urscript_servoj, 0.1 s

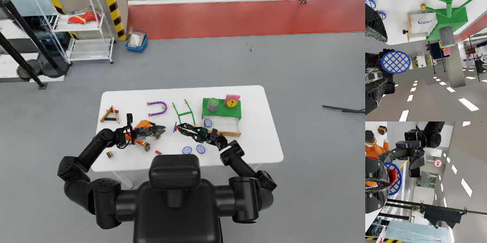R joints -15 -35 40 -82 -33 -31 38, 450 -14 198, 36 93 11, 92 -37 15, 4. L joints -38 50 -53 -80 111 48 -37, 437 62 197, 18 -98 -3, -18 -6 98, 63. Camera -96 -15 1280, 47 -2 -88, -3 -100 0
servoj([-0.2593, -0.6173, 0.7052, -1.4316, -0.5735, -0.5453, 0.6700]) # right
rq_move(245) # right
servoj([-0.6692, 0.8695, -0.9281, -1.4044, 1.9392, 0.8406, -0.6459]) # left
rq_move(86) # left

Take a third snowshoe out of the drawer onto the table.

rq_move(255) # right
servoj([-0.6754, 0.8435, -0.9292, -1.4073, 1.9479, 0.8380, -0.6148]) # left
rq_move(87) # left
